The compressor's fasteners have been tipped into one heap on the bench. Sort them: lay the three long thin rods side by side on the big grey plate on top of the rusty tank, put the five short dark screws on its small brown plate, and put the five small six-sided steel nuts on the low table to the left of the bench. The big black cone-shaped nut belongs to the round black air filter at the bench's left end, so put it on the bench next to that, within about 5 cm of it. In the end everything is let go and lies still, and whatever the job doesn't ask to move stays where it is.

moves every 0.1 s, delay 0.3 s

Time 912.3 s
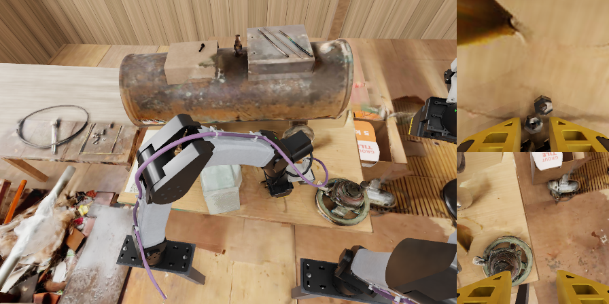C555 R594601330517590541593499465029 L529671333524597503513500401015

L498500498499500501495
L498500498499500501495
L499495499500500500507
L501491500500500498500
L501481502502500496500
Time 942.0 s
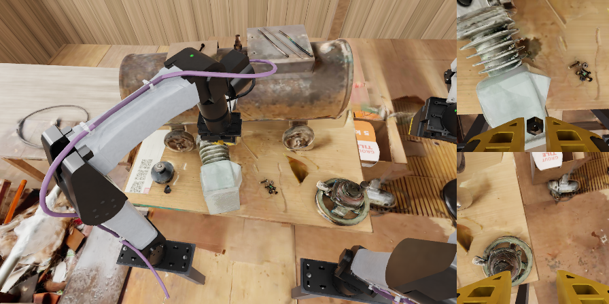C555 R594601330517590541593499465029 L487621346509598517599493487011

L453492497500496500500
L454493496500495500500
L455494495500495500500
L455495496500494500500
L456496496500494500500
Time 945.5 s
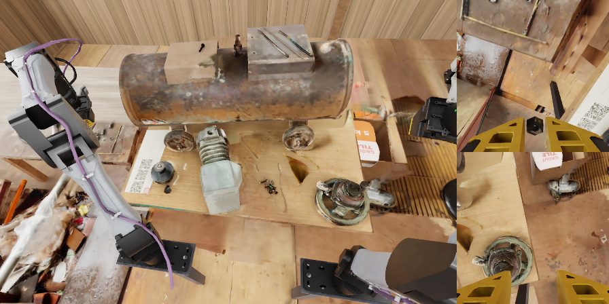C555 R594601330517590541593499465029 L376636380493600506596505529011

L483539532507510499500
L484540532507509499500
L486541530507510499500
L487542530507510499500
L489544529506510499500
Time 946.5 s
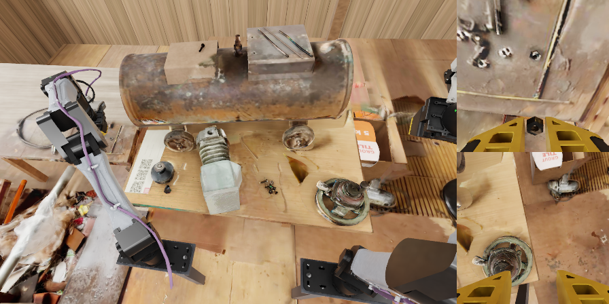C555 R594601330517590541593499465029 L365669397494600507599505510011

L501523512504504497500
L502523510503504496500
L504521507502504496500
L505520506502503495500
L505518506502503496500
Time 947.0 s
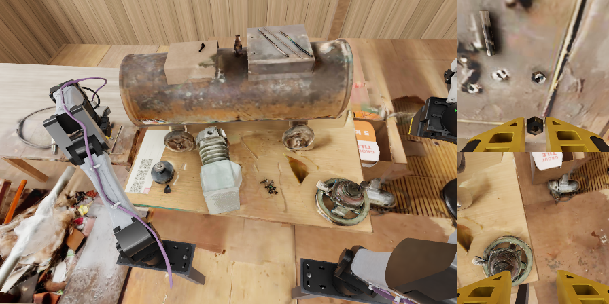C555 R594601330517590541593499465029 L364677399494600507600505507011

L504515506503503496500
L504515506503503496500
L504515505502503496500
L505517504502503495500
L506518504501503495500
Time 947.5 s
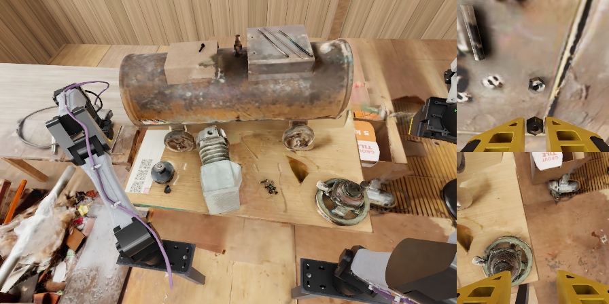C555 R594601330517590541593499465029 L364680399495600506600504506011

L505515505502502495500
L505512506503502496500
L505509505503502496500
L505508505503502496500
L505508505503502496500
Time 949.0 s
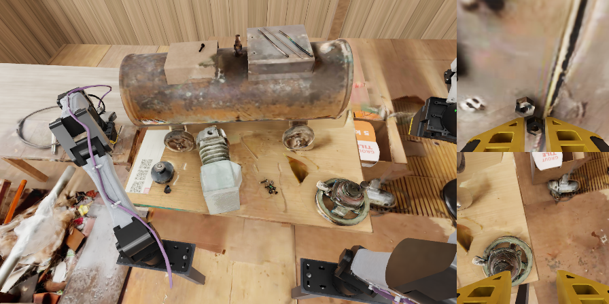C555 R594601330517590541593499465029 L366685400500600507600499503011

hold
hold
hold
hold
hold
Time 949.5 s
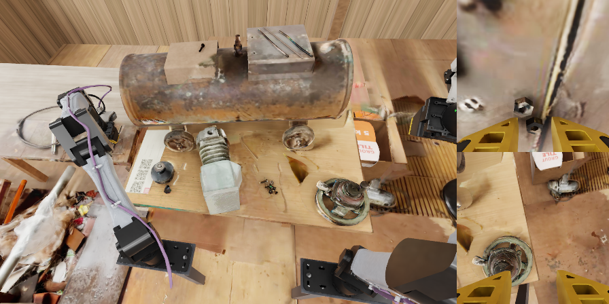C555 R594601330517590541593499465029 L366685400501600507600499503020

L498495501501500501500
L497490502502500502500
L496480504503500503500
L495471506505500504500
L495457504506499505500
L495442502507499505500
L498423496507499505500
L498430495506499505500
L502426485503498503500
L507428475
L511425466499497500500
L514418461500497501500
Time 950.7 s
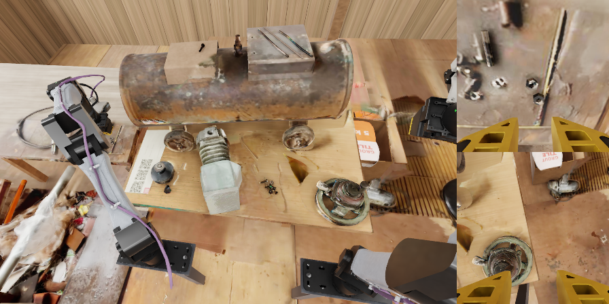C555 R594601330517590541593499465029 L365671402496599514600503503020

L510434468501497501500
L512435466500497501500
L516440463500497501500
L522437455499497500500
L527429451
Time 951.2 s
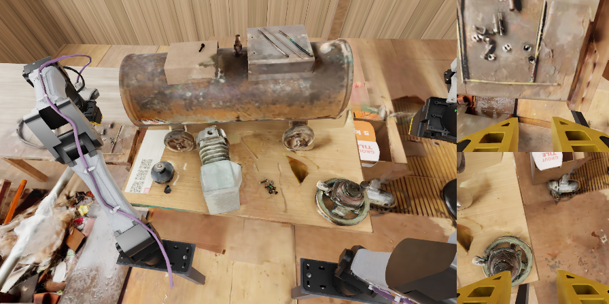C555 R594601330517590541593499465029 L369649395495599516600504504020

L520441463502498502500
L523445462502498502500
L530453460501499501500
L539451455501500501500
L543451458503502502500
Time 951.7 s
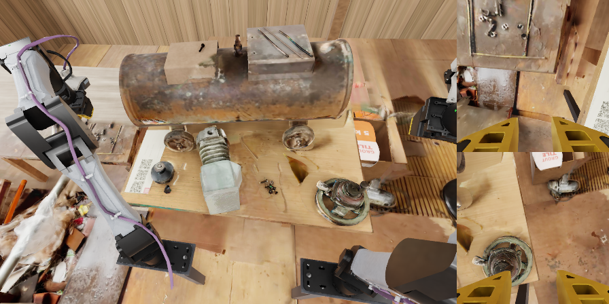C555 R594601330517590541593499465029 L375629384494598518600506504020

L545455462504504503500
L544464467504504503500
L544475469502505502500
L544480471501506501500
L544482472501507501500
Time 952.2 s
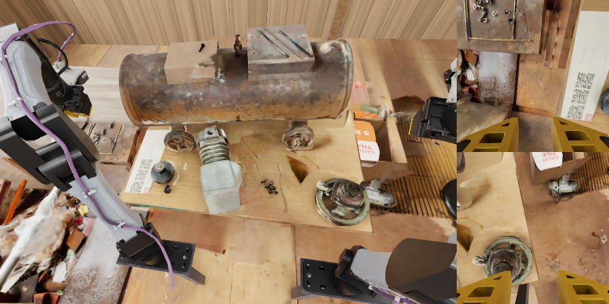C555 R594601330517590541593499465029 L388615372493597522600507501020

L545485473501508501500
L546488474501509501500
L547490475501510501500
L546492478501511501500
L546493480501512500500
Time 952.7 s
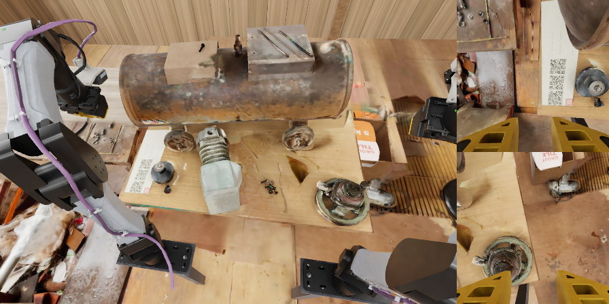C555 R594601330517590541593499465029 L405610365495597524599508487020

L545495482501512500500
L544496484500513500500
L544496485501514500500
L544496487501514500500
L543496487501514500500
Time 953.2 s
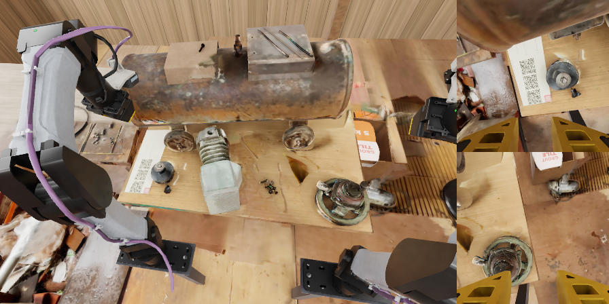C555 R594601330517590541593499465029 L424610361500597524594508466020

L543496489502514500500
L542497490502514500500
L539498491502513500500
L538499492501512500500
L538501493501512500500
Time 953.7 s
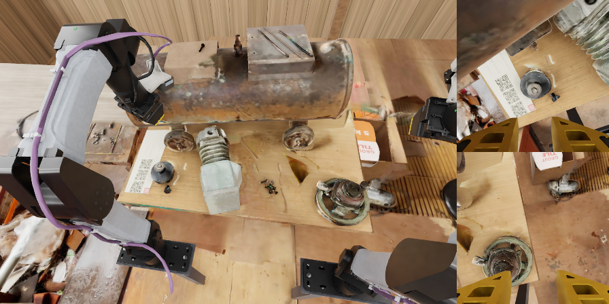C555 R594601330517590541593499465029 L444611360507597522582507443020

L540503496501512500500
L541505498501512500500
L541506499501512500500
L541505500502511499500
L541505500503511499500
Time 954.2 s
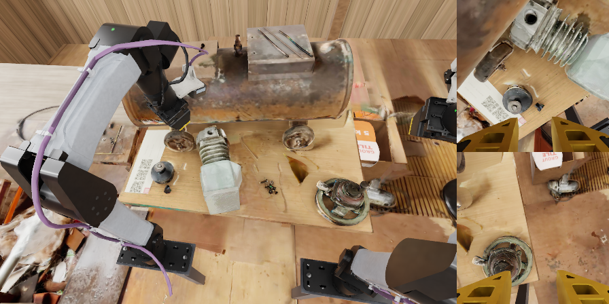C555 R594601330517590541593499465029 L460612356511598519567507426020

L542506500504510498500
L542506500504510498500
L541509499504509498500
L540513498503509498500
L539514498503508498500
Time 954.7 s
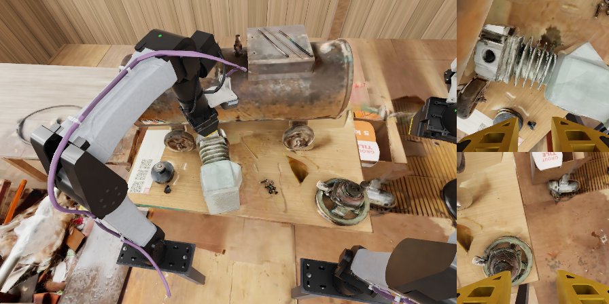C555 R594601330517590541593499465029 L477618354513598513550505413020

L537519496502507499500
L535524495502507499500
L534527493501506499500
L532530493501506499500
L531531493502505499500
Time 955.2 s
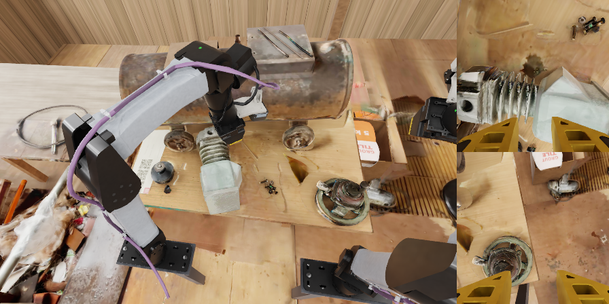C555 R594601330517590541593499465029 L495625351516598511532505406020

L530532493502505499500
L527533492502504498500
L525535492502504498500
L522534491502503498500
L518523495502501498500
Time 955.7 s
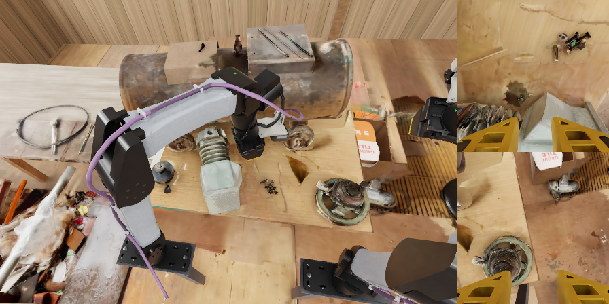C555 R594601330517590541593499465029 L506636347515599507521504402020

L515520497502500498500
L511518498503500497500
L508521497
L505515497
L505512500
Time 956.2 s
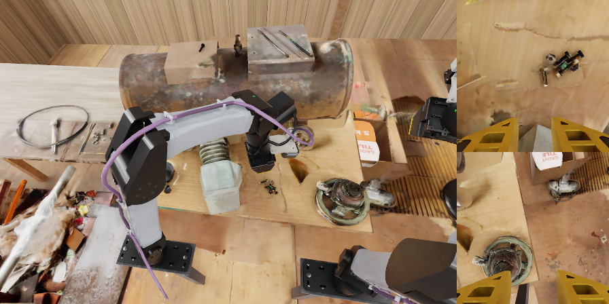C555 R594601330517590541593499465029 L514649343516599506514504401020

L503510501502498499500
L501512500
L500513499
L500512499
L500511500
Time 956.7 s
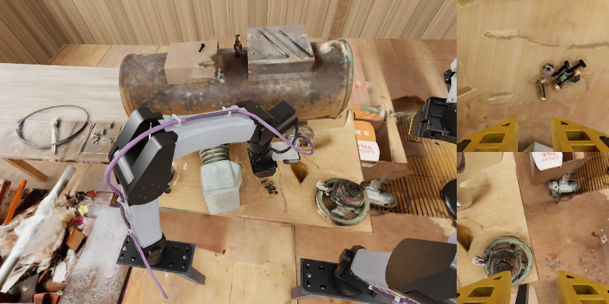C555 R594601330517590541593499465029 L516654342517598507512505401020

L500510500
L500508500
L500506500
L500503500
L499503499
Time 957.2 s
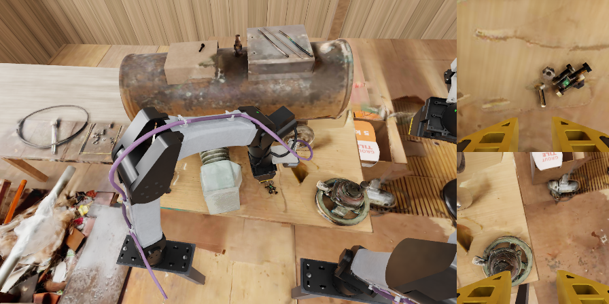C555 R594601330517590541593499465029 L516659342517598506512504401020

L498502499
L498502499
L498501499
hold
hold
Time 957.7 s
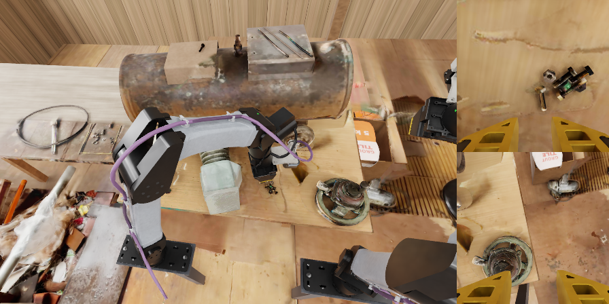C555 R594601330517590541593499465029 L516660341517598507512504401020

L500498501
L500498501
L500498501
L500498500
L500498500
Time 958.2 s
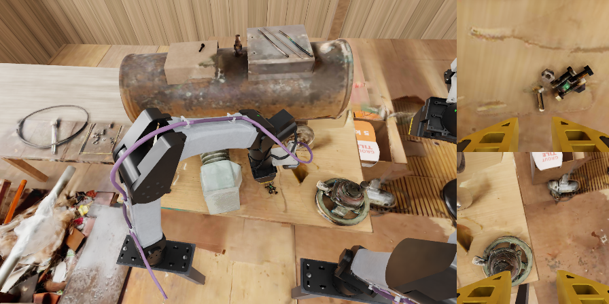C555 R594601330517590541593499465029 L516661341517598507514505401020

L499507499498502502500
L497514497497504504500
L497520496496506505500
L496524496496507506500
L496520496496506505500
L496517497497505505500
L497514497497504504500
L497515497497503504500
L497514497497503504500
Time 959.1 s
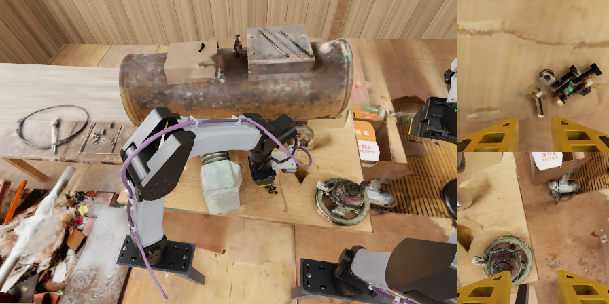C555 R594601330517590541593499465029 L515665341513599504511503401020

L497513497497503504500
L497513497497503504500
L498512498497503503500
L498512498498503503500
L499509498498503502500
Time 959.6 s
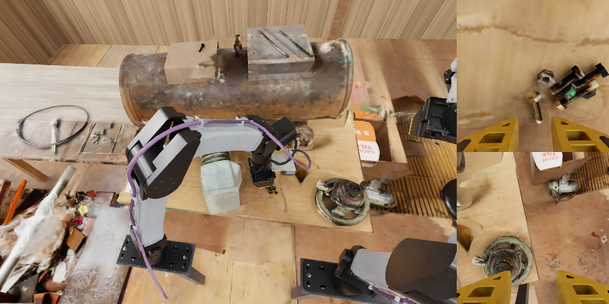C555 R594601330517590541593499465029 L515668340510599502510501401020

L499508498498503502500
L498508498498503502500
L498508498498503502500
L498508498498503502500
L498508498498503502500
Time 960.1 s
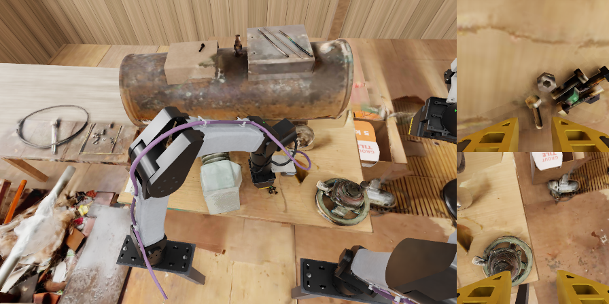C555 R594601330517590541593499465029 L515669340509600502510501401020

L498506498498502502500
L499503499
hold
hold
hold
L498500499
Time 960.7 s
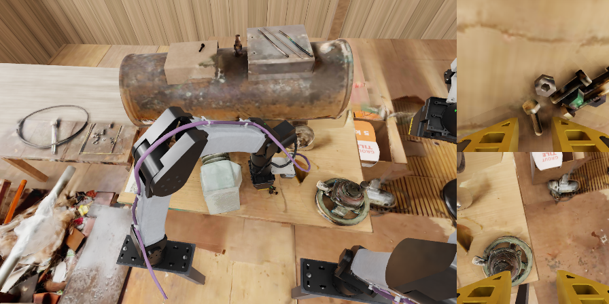C555 R594601330517590541593499465029 L514671340508600501508500400020

L497500499
L497500499
L497500499
L497500499499500500495
L497500499499500500495
L498500498499500500494
L498500498499500500494
L498500498499500500495
L498500498499500500495
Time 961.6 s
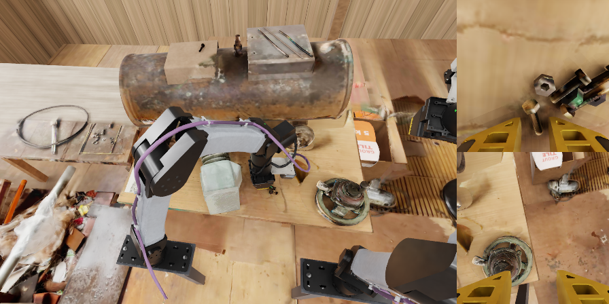C555 R594601330517590541593499465029 L514671340508600501507500400015

L499500498499500500495
L499500498499499500495
L499500498
L499500498
L499500498
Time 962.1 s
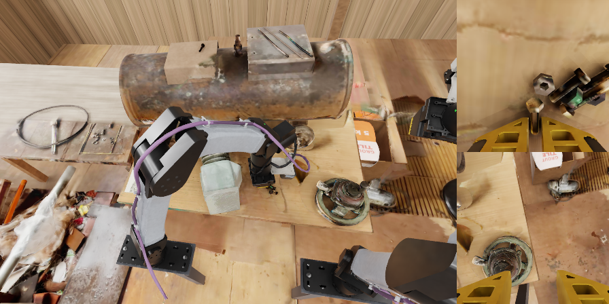C555 R594601330517590541593499465029 L514671340508600501507500400005

L499500498499499500507
L500495499500499499500
L502490500501500498500
L505481501503500495500
L508472503505500493500
L511456506507499489500
L515442509510499485500
L513449508509499487500
L510463506506499491500
L506480504503499495500
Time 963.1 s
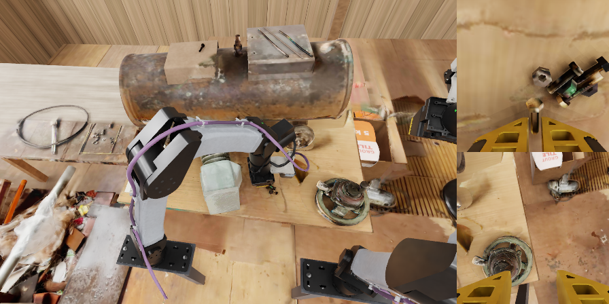C555 R594601330517590541593499465029 L514667340511599503507502400005

L505486503502499497500
L505486503502499497500
L505486503502499497500
L506487504502499497500
L506487504502499496500
L506487504502500496500
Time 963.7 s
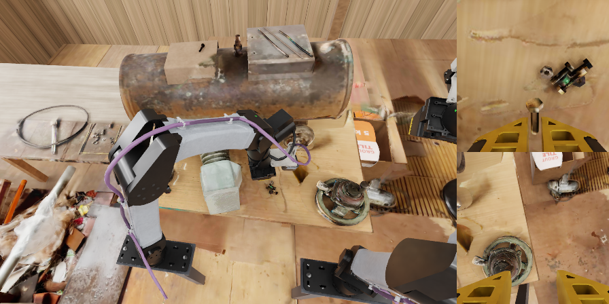C555 R594601330517590541593499465029 L515660341518598508507507400005

L505490503502500497500
L504494502
L502499501
hold
hold
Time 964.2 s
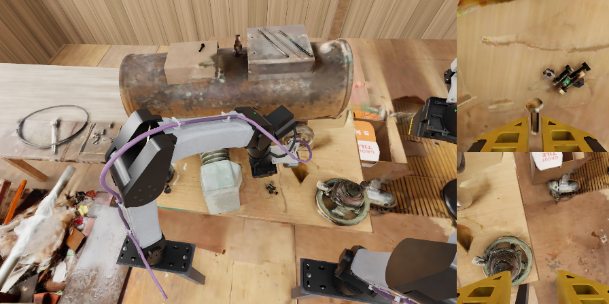C555 R594601330517590541593499465029 L517656342521597510508508401005

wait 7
L498488506501497499500
L497474512501494497500
L491456518503489495500
L485443523503485493500
L474435523504481492500
L468434522504480492500
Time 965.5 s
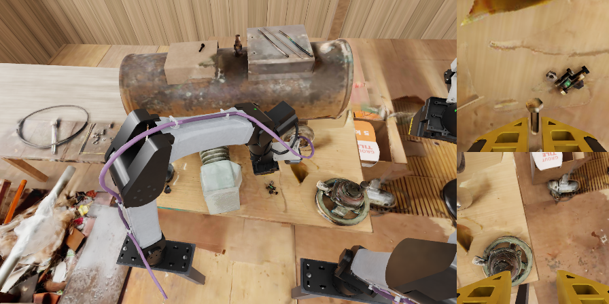C555 R594601330517590541593499465029 L518652343522597511510509401005

L462440518503479492500
L458444516503478493500
L456447517503477493500
L456447519504477492500
L457447522505476491500
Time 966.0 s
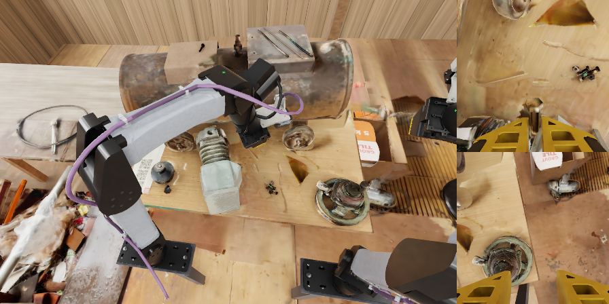C555 R594601330517590541593499465029 L509627352530593522533512406005

L457448524506476491500
L460449527507476491500
L461449530507476491500
L461451534507475491500
L461455538507475491500
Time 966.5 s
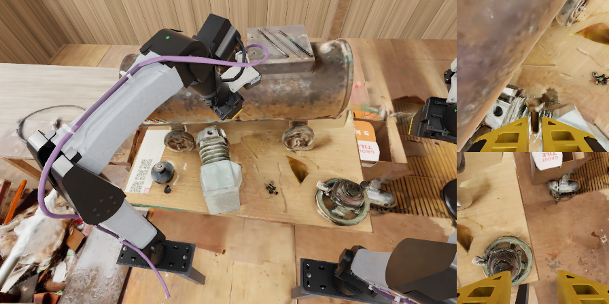C555 R594601330517590541593499465029 L494606362533587537560511421005

L465472540504477494500
L469487541501479495500
L472494540500481496500
L471496541501481496500
L470496542502481496500
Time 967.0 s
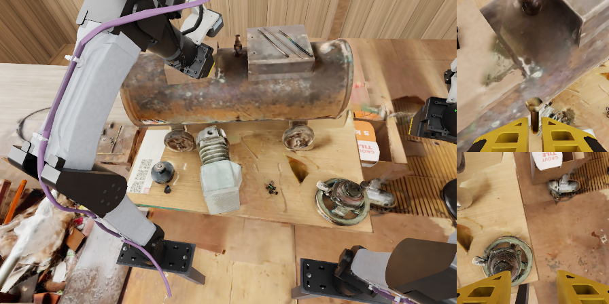C555 R594601330517590541593499465029 L481584372532576556580509441005

L470497543503481496500
L470506546501481496500
L472512545500483497500
L475516543500485498500
L480514537501488499500
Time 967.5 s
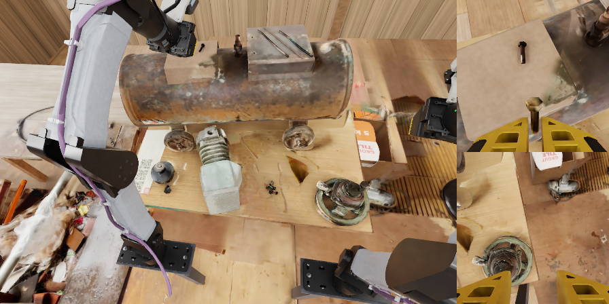C555 R594601330517590541593499465029 L469579387524573564592503462005

L486513531501491500500
L491511528502493500500
L493511527502495501500
L493512525502495501500
L493512525502496502500
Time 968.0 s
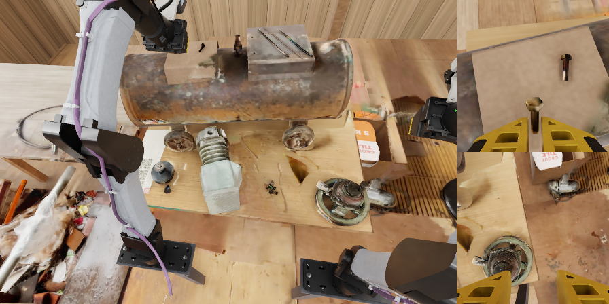C555 R594601330517590541593499465029 L463584396518576563597498474005

L494511524502496502500
L494511524502496502500
L494510524502496502500
L494509522503496502500
L493507520503496502500
